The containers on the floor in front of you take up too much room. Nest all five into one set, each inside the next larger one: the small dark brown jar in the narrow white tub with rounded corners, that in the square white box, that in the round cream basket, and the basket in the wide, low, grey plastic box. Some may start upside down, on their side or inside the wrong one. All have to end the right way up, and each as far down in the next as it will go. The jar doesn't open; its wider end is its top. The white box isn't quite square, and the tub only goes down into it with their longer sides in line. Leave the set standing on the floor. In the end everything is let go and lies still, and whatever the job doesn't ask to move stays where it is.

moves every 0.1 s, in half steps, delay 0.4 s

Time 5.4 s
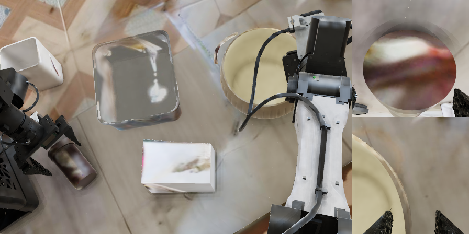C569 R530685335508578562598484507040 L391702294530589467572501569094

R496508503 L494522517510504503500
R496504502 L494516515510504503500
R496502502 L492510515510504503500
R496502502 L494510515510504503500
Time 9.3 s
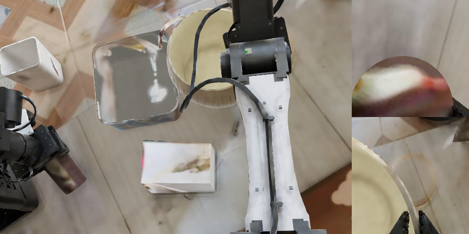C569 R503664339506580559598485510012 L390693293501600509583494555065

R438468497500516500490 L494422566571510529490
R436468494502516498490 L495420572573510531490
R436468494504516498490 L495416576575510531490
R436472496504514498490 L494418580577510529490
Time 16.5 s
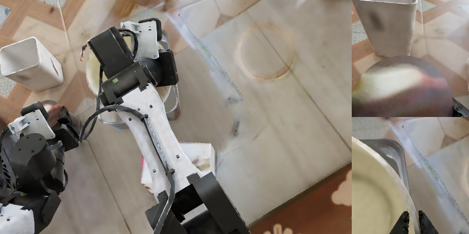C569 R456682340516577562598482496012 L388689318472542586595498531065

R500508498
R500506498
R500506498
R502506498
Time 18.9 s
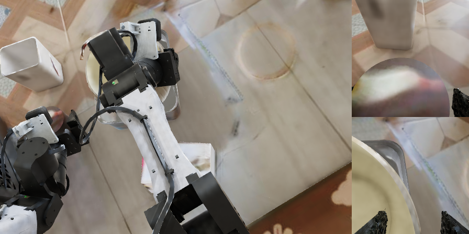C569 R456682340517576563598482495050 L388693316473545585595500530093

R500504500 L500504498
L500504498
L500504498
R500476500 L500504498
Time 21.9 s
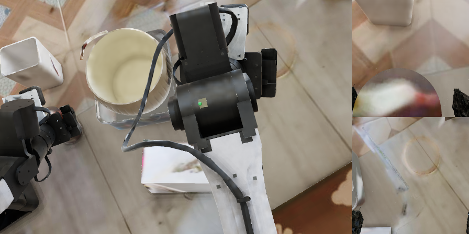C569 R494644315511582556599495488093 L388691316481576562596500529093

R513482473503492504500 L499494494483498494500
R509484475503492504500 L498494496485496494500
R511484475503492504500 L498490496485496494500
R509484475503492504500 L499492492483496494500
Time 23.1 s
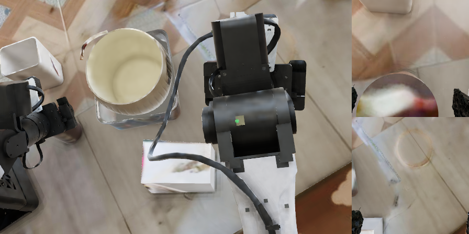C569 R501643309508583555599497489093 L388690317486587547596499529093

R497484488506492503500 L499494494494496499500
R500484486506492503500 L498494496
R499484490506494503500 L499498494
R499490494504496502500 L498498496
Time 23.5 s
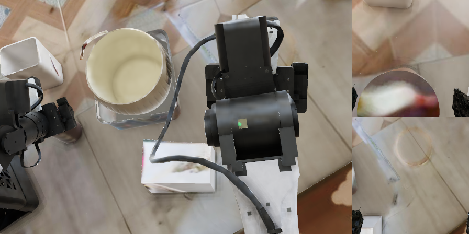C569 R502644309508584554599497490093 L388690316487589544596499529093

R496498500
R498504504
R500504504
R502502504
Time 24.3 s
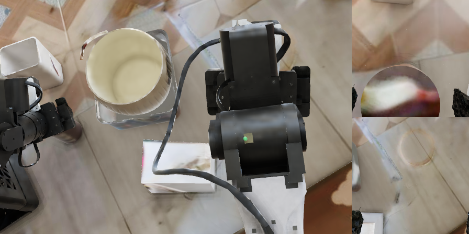C569 R502641306505582556600499493093 L388689315487590541595500530093

R500502504
R500502504
R500502504
R500502504
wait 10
L500500502500502500460
L500500502500502500460
L500500502500500500460
L500500502500500500460
L500500502500500500460
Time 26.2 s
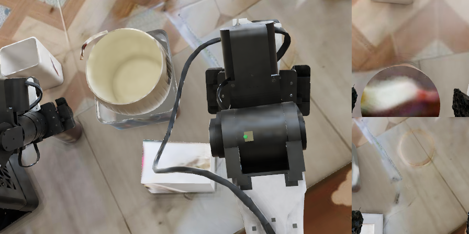C569 R502642307505582557600499493093 L388689315487590541595500530093

L500500502500500500460
hold
hold
L500464500502500500490
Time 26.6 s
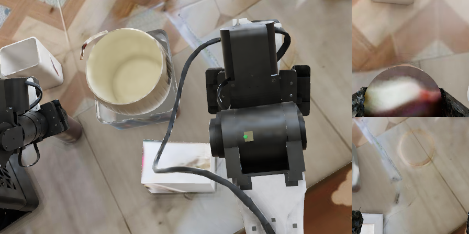C569 R502642307505582557600499493093 L388689315487590541595500531066

L498428500504502500490
L493386507506502501490
L487360507508504501490
L474354513508506503490
L466362518505506505490
L458390531502508504490
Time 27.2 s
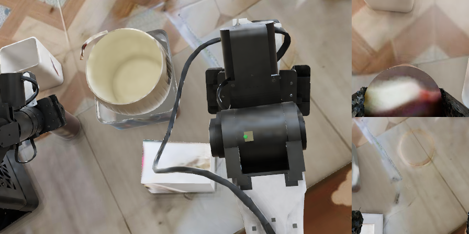C569 R502642307505582557600499493093 L388684317487589544595499530066

L456422545496508503490
L458464547492508503490
L462482546490510503490
L469496539492510503490
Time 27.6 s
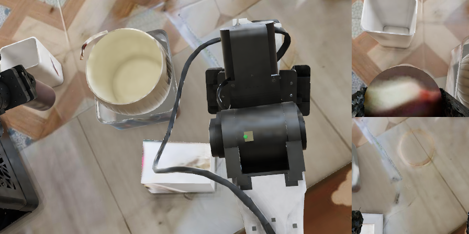C569 R502642307505582557600499493093 L383657325486583554595496530066

L473498539496508502490
L485504520496508502490
L488508517498506500490
L488508519498506500490
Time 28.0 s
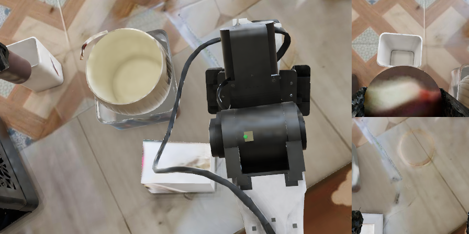C569 R502642307505582557600499493093 L376648335486582556596497529066

L492504515
L492506519
L492510515
L495506511
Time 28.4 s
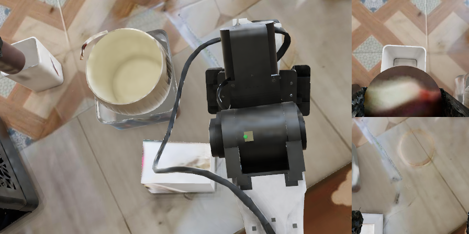C569 R502642307505582557600499493093 L372648342486582556596498526066

L493510509500504500490
L495510509
L494510513
L494512517
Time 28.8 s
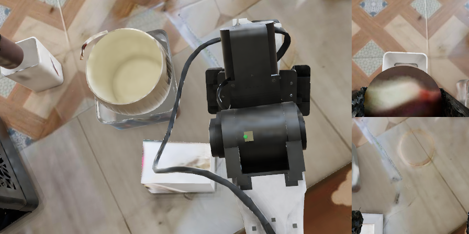C569 R502642307505582557600499493093 L370648345486581556597498526066

L491510521504502500490
L491504521506502501490
L494496519508502501490
L496496518508504501490
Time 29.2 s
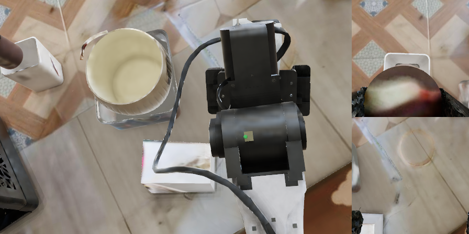C569 R502642307505582557600499493093 L369650346487582555597499525066

L498496516506504501490
L500498514506502501490
L501498512
L501496512
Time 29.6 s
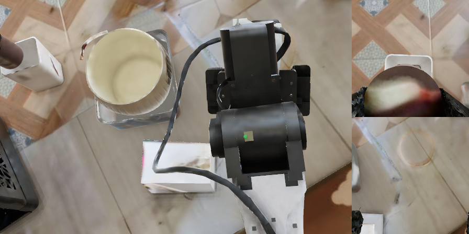C569 R502642307505582557600499493093 L368651347486582555597499525066

L501498510
L501500506
L502504502
L500506500
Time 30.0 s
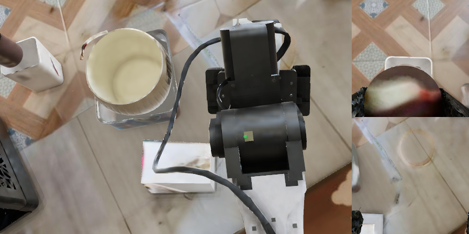C569 R502642307505582557600499493093 L367651348486582556597499525066

L500506498
L500508496
L500508496
L500508496
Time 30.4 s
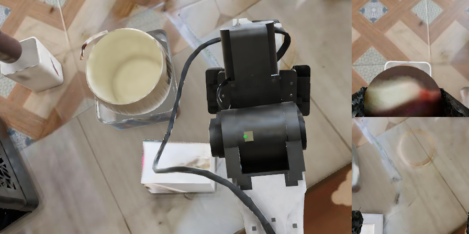C569 R502642307505582557600499493093 L367650349486580558597499525066

hold
hold
hold
hold
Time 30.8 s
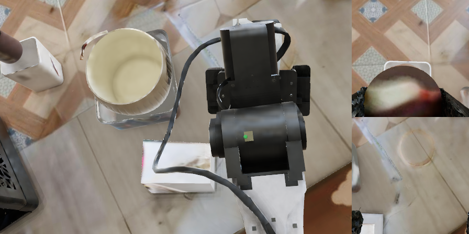C569 R502642307505582557600499493093 L367651349487580558597499524066

hold
L502510502496500498490
L501522506494500497490
L503534508492500497490
L503540510490500497490
L501540510490500497490
L501540510490500497490
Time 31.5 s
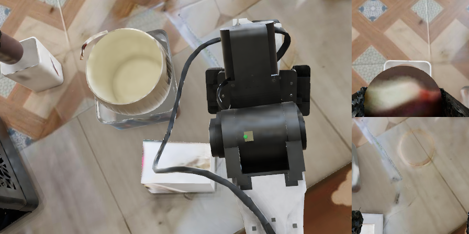C569 R502642307505582557600499493093 L368651349487581557597498524066

L501546510488500497490
L499552512486500496490
L498562516484500496490
L496568518484498496490
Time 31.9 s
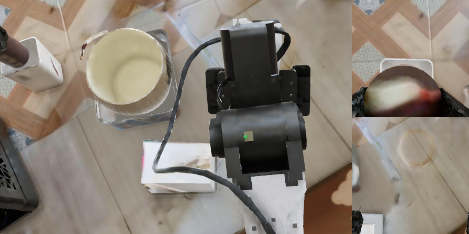C569 R502642307505582557600499493093 L368658351488584554597499524066

L496560514490498497490
L497552510
L497528506
L498528504
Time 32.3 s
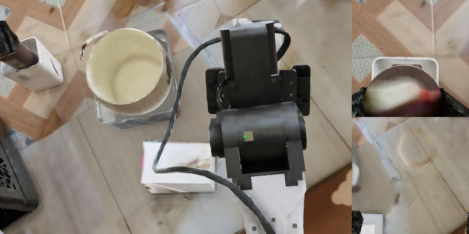C569 R502642307505582557600499493093 L368666352489587548597499524066

L498524504
L498524504
L498514502502498498490
L498502504
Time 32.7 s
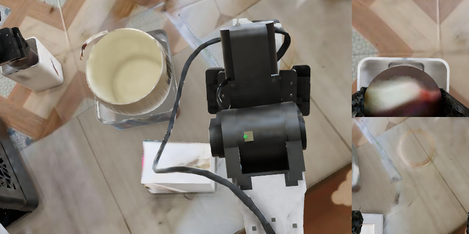C569 R502642307505582557600499493093 L367678354490590543597499524066

L498500504
L498508500
L498510498
L498506500
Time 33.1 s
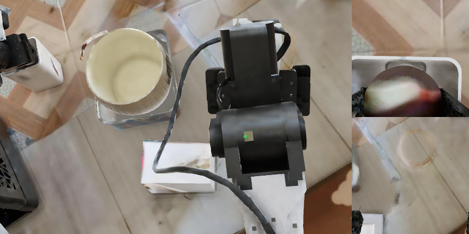C569 R502642307505582557600499493093 L368684354491590542597499524066

L498498500
L498494500
L498494498
L498494496
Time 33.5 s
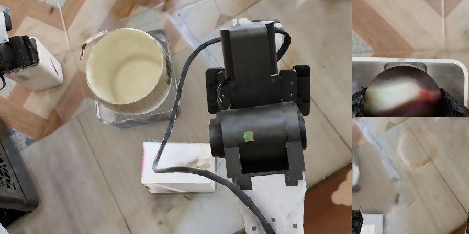C569 R502642307505582557600499493093 L368687354491590542597499524066

L499494494
L499494494
L499494494
L499494494
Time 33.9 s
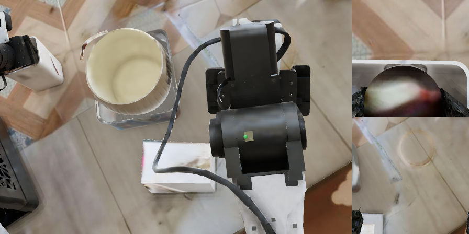C569 R502642307505582557600499493093 L367687354491590543597499524066

L499494494
L499494494
L499494494
L499494494
L500494496
L500494496
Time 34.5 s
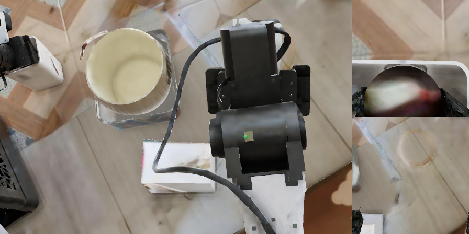C569 R502642307505582557600499493093 L367687354491590544597498524066

L500496496
L500496496
L500496496
L500496496
L500496498
L500496500
L500494502
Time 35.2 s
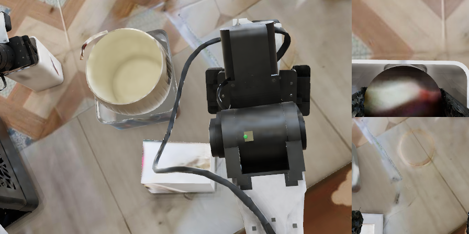C569 R502642307505582557600499493093 L367687354491590543597498524066

L500494502
L500494502
L500494504
L500494504
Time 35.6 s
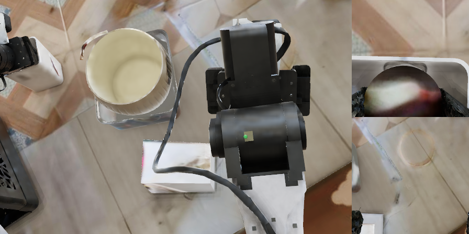C569 R502642307505582557600499493093 L367687353491590542597498524066

L500494504
L500494504502500502514
L500496504502500502507
L500496504502500500506
L502504504
L502512504
L502512504
L500512504
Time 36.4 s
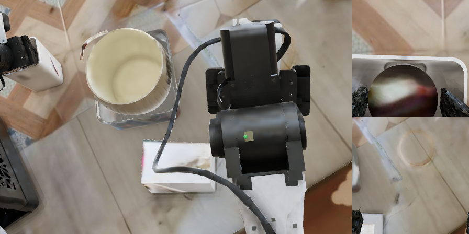C569 R502642307505582557600499493093 L367686353491590543597498524070

L502486502
L500460502
L509442491
L519444474494500499500
L537480444488500499500
L551494426488500499500
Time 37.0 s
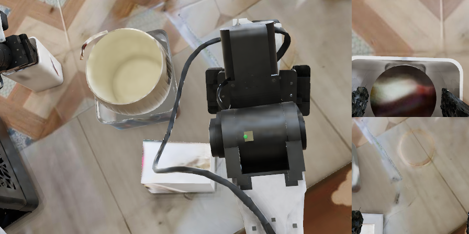C569 R502642307505582557600499493093 L367684354491589544597498524071

L567500415492502499500
L570502418
L563508429
L556514438506496503500
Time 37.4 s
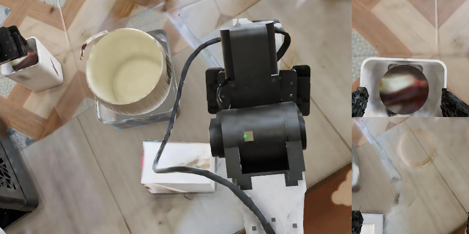C569 R502642307505582557600499493093 L367675354491588546597497525071

L553518444508502501500
L553518446510508501500
L550514452514524498500
L549512458519536496500
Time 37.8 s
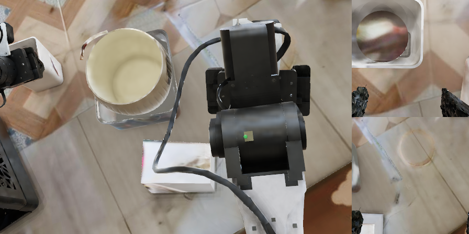C569 R502642307505582557600499493093 L379676338493591540597497523071

L553510460519548492500
L561512463521558490500
L565514464520564488500
L567516460520566488500
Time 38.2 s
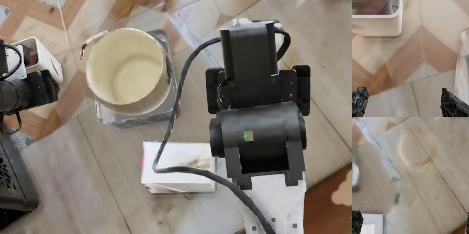C569 R502642307505582557600499493093 L387680327496591541598496519071

L567514460520566488500
L568516456522566488500
L566516454522566487500
L567516450522566487500
